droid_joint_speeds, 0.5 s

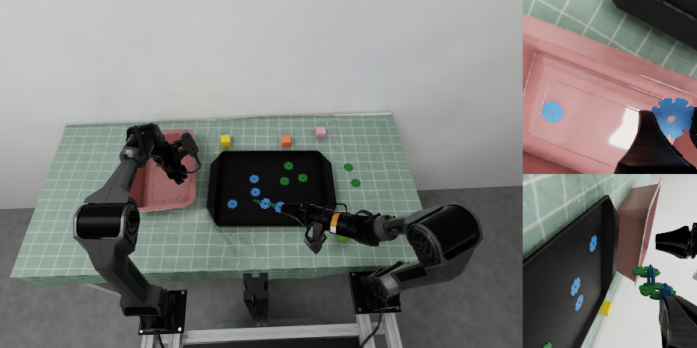R joints 19 89 -10 -46 -60 -88, 214 -67 146, 45 84 -30, 0 34 94, 1. L joints -3 103 -79 -10 61 66, 375 242 128, 12 -14 -98, -91 -41 -6, 31. Camera -111 20 932, 49 -3 -87, -8 -100 -1

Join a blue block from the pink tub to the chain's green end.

[0.00, 0.00, 0.00, 0.00, 0.00, 0.00, 1.00, -0.58, -0.11, 0.44, -0.36, -0.44, 0.95, 0.75]
